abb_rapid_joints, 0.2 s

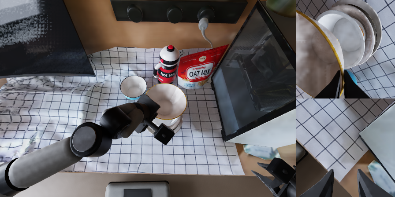R joints -7 116 -59 -109 41 -30 -10, 294 -445 151, 54 28 -79, 67 -72 21, 30. L joints -29 25 -59 -119 -59 23 -69, 475 -104 209, 35 -36 -87, -62 61 -50, 5. Torso joints 668. Base. Camera 287 -94 661, 48 0 -88, -2 -100 -1
T_ROB_R: MoveAbsJ [-7.2,115.9,-58.5,-109.3,41.4,-29.8,-10.5], vmax, fine, tool0;
T_ROB_R: g_MoveTo 29.9;
T_ROB_L: MoveAbsJ [-28.9,25.2,-59.0,-118.9,-58.7,23.0,-69.3], vmax, fine, tool0;
T_ROB_L: g_MoveTo 4.9;
Set_torso [667.8];
Set_base [0.0,0.0,0.0];

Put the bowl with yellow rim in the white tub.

T_ROB_R: g_MoveTo 30.7;
T_ROB_L: MoveAbsJ [-28.9,24.9,-59.0,-118.1,-59.0,22.8,-68.3], vmax, fine, tool0;
T_ROB_L: g_MoveTo 0.0;
